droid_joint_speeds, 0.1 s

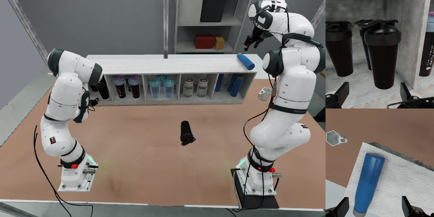R joints 7 17 -18 -71 8 95 144, 669 -600 476, 12 3 -99, -44 90 -3, 89. L joints -56 35 68 -162 -153 92 152, 512 589 146, 93 -27 -23, -29 -96 -4, 88. Camera -441 -3 967, 71 2 -70, 2 -100 -1

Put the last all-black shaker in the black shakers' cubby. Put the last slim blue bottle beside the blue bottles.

[-0.04, 0.14, -0.06, 0.12, 0.03, 0.09, 0.41, 0.00, -0.08, 0.01, 0.10, -0.06, 0.03, 0.00, -0.02, 0.00]
